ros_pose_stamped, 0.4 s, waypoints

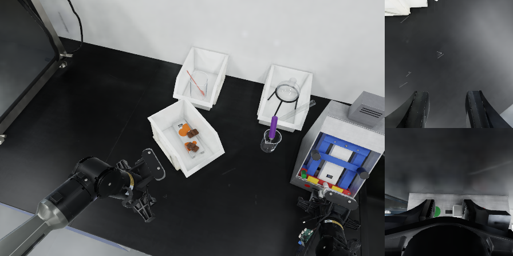R 513 -319 26, 81 -11 -58, 11 99 -2, 38. L 338 163 143, 23 -22 -95, -66 -75 1, 29. Camera 171 -8 790, 51 16 -84, 30 -95 1
right_pose: {position: {x: 0.5131, y: -0.3193, z: 0.0264}, orientation: {x: 0.045, y: 0.887, z: -0.037, w: 0.459}}
right_gripper: {position: 0.0375}
left_pose: {position: {x: 0.3381, y: 0.1626, z: 0.1426}, orientation: {x: 0.924, y: -0.346, z: 0.150, w: 0.062}}
left_gripper: {position: 0.0290}

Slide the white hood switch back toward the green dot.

right_pose: {position: {x: 0.5080, y: -0.3347, z: 0.0308}, orientation: {x: 0.059, y: 0.885, z: -0.033, w: 0.460}}
right_gripper: {position: 0.0381}
left_pose: {position: {x: 0.3377, y: 0.1620, z: 0.1421}, orientation: {x: 0.923, y: -0.348, z: 0.151, w: 0.065}}
left_gripper: {position: 0.0298}
